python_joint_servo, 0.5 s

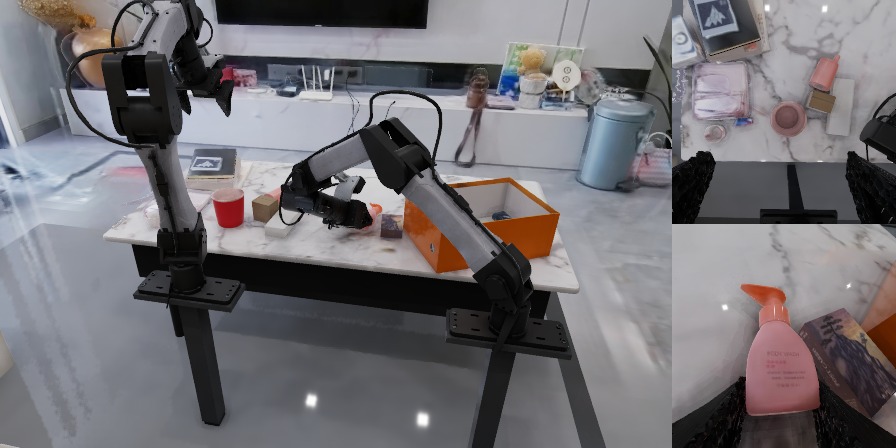R joints 61 147 115 -70 56 86, 340 9 22, 65 -51 -55, -45 -85 26, 45. L joints 12 78 99 -85 5 11, 273 357 305, 43 1 -90, 1 -100 -1, 94. Camera -706 -149 602, 85 18 -49, 21 -98 0
right.servo_j([1.059, 2.566, 2.007, -1.215, 0.971, 1.503])
right.gripper.move(0.045)
left.servo_j([0.216, 1.362, 1.720, -1.486, 0.093, 0.188])
left.gripper.move(0.094)

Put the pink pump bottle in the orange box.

right.servo_j([1.032, 2.397, 2.127, -1.527, 0.951, 1.524])
right.gripper.move(0.021)
